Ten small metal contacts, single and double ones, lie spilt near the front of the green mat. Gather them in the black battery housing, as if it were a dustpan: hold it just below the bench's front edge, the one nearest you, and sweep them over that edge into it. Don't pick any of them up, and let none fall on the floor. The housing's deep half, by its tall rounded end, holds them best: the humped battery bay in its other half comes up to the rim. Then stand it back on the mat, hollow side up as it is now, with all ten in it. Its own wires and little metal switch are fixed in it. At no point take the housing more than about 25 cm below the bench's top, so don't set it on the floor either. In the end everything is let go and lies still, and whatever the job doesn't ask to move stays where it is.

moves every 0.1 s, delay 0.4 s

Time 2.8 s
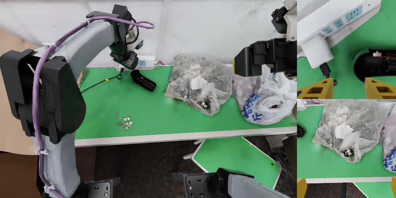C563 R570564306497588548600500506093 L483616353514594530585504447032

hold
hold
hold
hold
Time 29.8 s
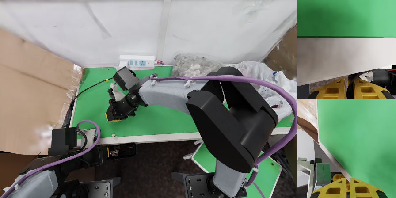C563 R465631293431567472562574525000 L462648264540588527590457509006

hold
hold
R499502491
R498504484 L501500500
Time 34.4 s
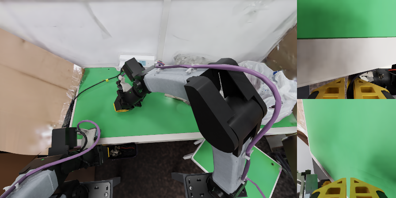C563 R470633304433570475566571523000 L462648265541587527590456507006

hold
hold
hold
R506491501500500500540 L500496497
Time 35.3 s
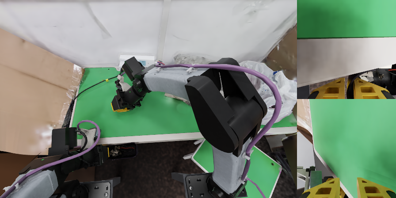C563 R470632304432568473564573524027 L462648265540587527590456507006

R553450497507502487500 L493454495489496517495
R561463493507503481500 L489467498485494521495
R566473492506504478500 L486487515485494524495
R568477492506505476500 L483500532488493526495
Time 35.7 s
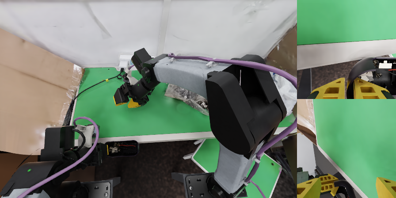C563 R479622307433569474565572522059 L464634268537586535592460500006

R562479492506504478500 L482508544492494527495
R556481492506503479500 L485507554497496527495
R544484493505502483500 L488504546502498521495
R536486495505501485500 L490502535504499514495
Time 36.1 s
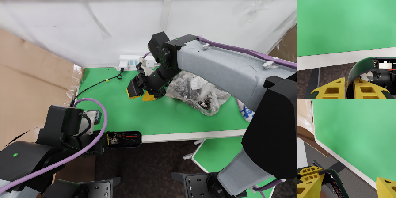C563 R495610307440578481574563523059 L465623274524592529596473503006

R524489496504501489500 L490505520502499510495
R516490497504500492500 L492507513500499508495
R511491498504500494500 L493507511499500507495
R509491499504500495500 L494505509499500506495
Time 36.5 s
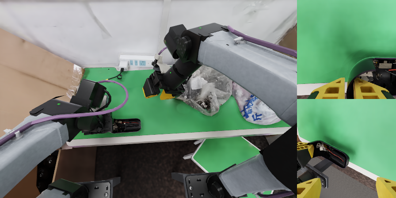C563 R510606306452586486584550521059 L464628288506597523599492507006

R509491500504500495500 L493502506499500506495
R508490500504500496500 L492499503499500506495
R507491500504500497500 L491499499498500506495
R504494500503500498500 L491499497497500507495
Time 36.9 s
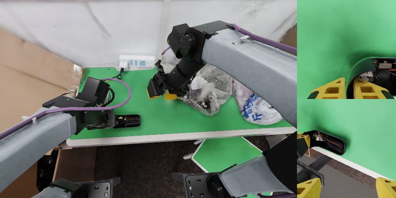C563 R513606305456589486586546521059 L464631293504597525600494508006

R503499500 L491499496497500507495
R501502500 L491499496497500507495
R500502500 L492499495496500506495
L494500494496500504495
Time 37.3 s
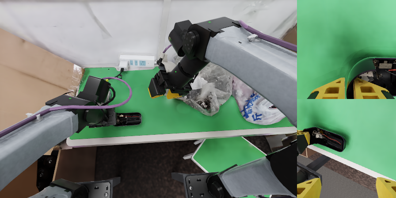C563 R514603305458590489587543523059 L465631295504596527599494508006

L496501493496501503495
L497502493497501502495
L499501496
hold
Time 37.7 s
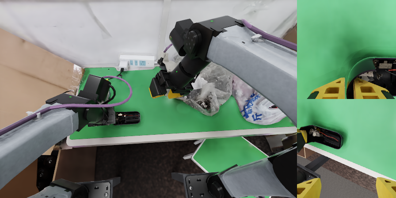C563 R515603305459591490588542523059 L463631296500596527600497509006

hold
hold
hold
L501500500500501500537
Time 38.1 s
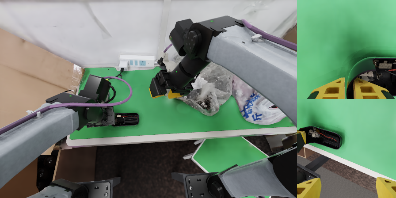C563 R515603305459591490588542523059 L462631294498597525600500509006

L501500500500500500537
L501500500500500499525
hold
hold
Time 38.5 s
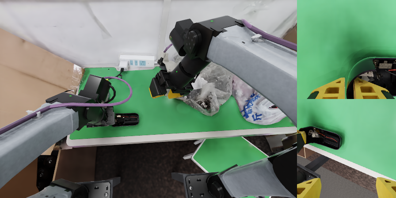C563 R515603305459591490588542523059 L462631294498597525600500509011

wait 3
L501495503
L502490505
L502478506
L501470504
L499463500
L497459495
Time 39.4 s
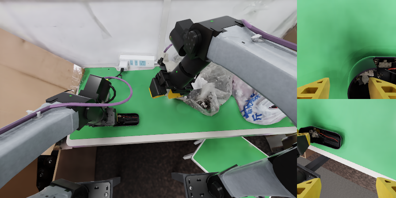C563 R515603305459591490588542523059 L462630295498597525600500508041

L485456491
L473453488
L466458486
L467464485
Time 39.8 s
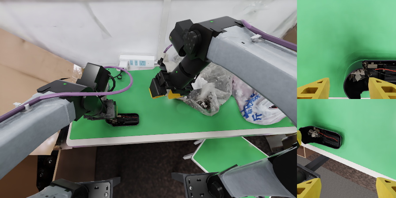C563 R515603305459591490588542523059 L463620299498597526600499508041

L476474485497503500500
L482479486497503500500
L491486489498503499500
L496490492
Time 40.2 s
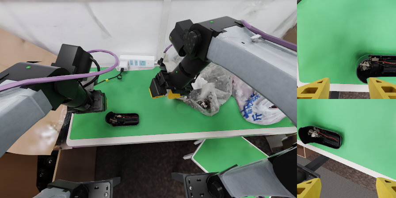C563 R515603305459591490588542523059 L456608298497596527599500510041

L499493494
L500494496
L499493497
L499493498503500499500
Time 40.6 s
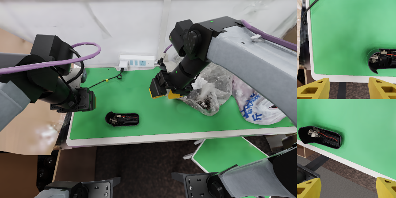C563 R515603305459591489588542523059 L450603296497597523600501509041

L499494498
L500495499
hold
hold
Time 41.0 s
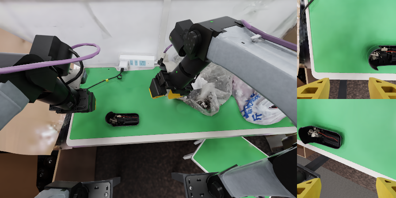C563 R515603305459591489588542523059 L450603295497597522600501508041

hold
hold
hold
hold
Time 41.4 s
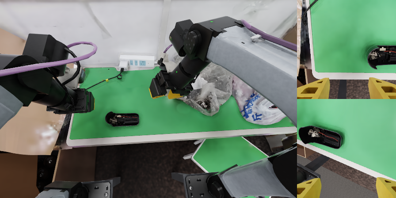C563 R515603305459591489588542523059 L450601294498597525600500507041

hold
hold
hold
hold
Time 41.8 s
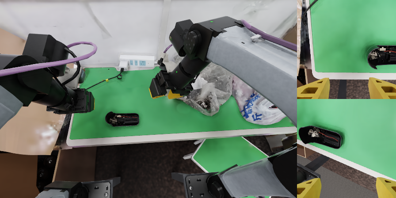C563 R515603305459591489588542523059 L450601294498597525600500507041

hold
hold
hold
hold
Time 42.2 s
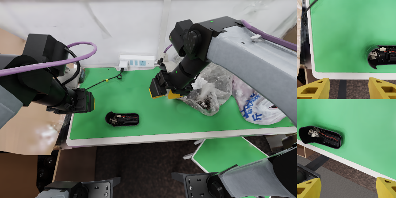C563 R515603305459591489588542523059 L450601294498597525600500507041

done
